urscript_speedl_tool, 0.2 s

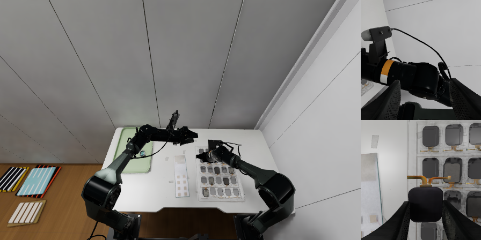R 171 835 409, -13 93 35, 99 13 2, 33. L 72 581 390, 95 28 11, 29 -95 -13, 48. Camera 977, 1 76 65, 100 -1 0

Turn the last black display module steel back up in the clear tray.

speedl(in_tool([0.042, -0.023, -0.079, 0.21, 0.37, -0.09]), a=5) # right
rq_move(188) # right
speedl(in_tool([0.000, 0.000, 0.000, 0.00, 0.00, 0.00]), a=5) # left
rq_move(136) # left
